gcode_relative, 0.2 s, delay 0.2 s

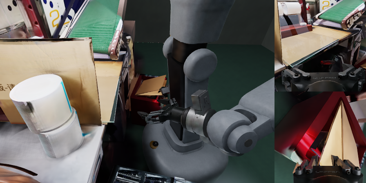R -71 -398 -374, 11 -69 -72, 10 -71 69, 34. L 269 201 72, 40 -85 -34, -91 -42 0, 102. Camera 442 635 470, -24 -78 -58, -96 29 0

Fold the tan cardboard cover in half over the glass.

T1 G91 G1 X-4.1 Y12.3 Z11.9 A0.2 B0.1 C4.0 S31.5
T2 G91 G1 X0.0 Y0.0 Z0.0 A0.0 B0.0 C0.0 S101.8
